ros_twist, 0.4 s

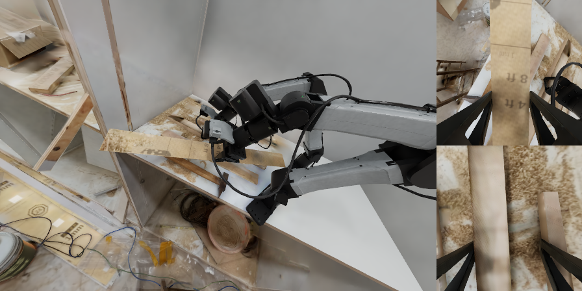R 399 168 14, 35 17 -92, 43 -90 0, 98. L 219 302 126, 42 21 -88, 82 -51 27, 61. Camera 56 554 420, 41 -62 -67, -61 -73 30

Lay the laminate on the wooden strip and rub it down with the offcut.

right_twist: {linear: {x: -0.043, y: -0.015, z: 0.089}, angular: {x: -0.01, y: 0.01, z: -0.02}}
right_gripper: {position: 0.085}
left_twist: {linear: {x: 0.000, y: 0.000, z: 0.000}, angular: {x: 0.00, y: 0.00, z: 0.00}}
left_gripper: {position: 0.020}
